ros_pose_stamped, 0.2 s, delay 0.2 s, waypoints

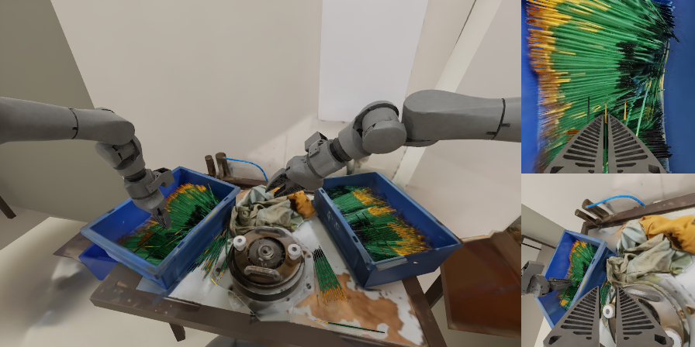R 394 -18 256, 38 55 -75, 8 -82 -56, 26. L 426 356 71, 14 -8 -99, -47 -88 1, 4. Base. Camera -116 26 636, 85 -1 -53, 0 -100 2
right_pose: {position: {x: 0.3939, y: -0.0179, z: 0.2559}, orientation: {x: -0.934, y: 0.021, z: -0.197, w: 0.297}}
right_gripper: {position: 0.0264}
left_pose: {position: {x: 0.4255, y: 0.3559, z: 0.0711}, orientation: {x: 0.967, y: -0.241, z: 0.079, w: 0.023}}
left_gripper: {position: 0.0038}
base: {forward: 0.0000, left: 0.0000, turn_left: 0.000}

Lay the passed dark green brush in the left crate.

right_pose: {position: {x: 0.3959, y: -0.0159, z: 0.2539}, orientation: {x: -0.935, y: 0.021, z: -0.199, w: 0.293}}
right_gripper: {position: 0.0314}
left_pose: {position: {x: 0.4235, y: 0.3579, z: 0.0551}, orientation: {x: 0.967, y: -0.244, z: 0.077, w: 0.017}}
left_gripper: {position: 0.0155}
base: {forward: -0.0002, left: 0.0001, turn_left: 0.000}
